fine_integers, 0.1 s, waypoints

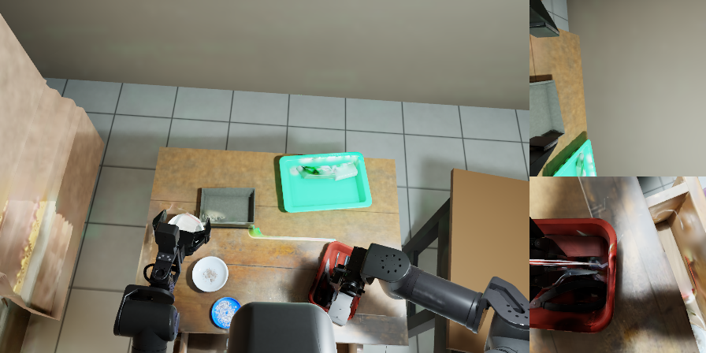R 327 -192 31, 0 0 -100, 37 93 0, 6. L 462 233 197, 95 -13 -29, -14 -99 0, 107. Camera 26 25 1342, 43 1 -90, 6 -100 1
32688,-19159,3144,-5947,-30846,2,581,46250,23312,19676,24518,-1756,18208,10740

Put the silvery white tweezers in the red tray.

32497,-19085,2490,-5917,-30808,29,1874,46250,23312,19676,24518,-1756,18208,10740
